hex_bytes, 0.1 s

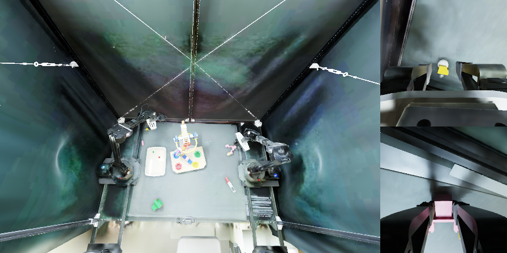R 391 1225 420, -27 96 -11, 37 0 -93, 19. L -315 1207 578, -24 97 -9, 40 1 -92, 34. Camera 1240, 2 90 44, 100 -2 0

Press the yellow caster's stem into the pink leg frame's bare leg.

800800800800800800FFF7F980182A80080080073A
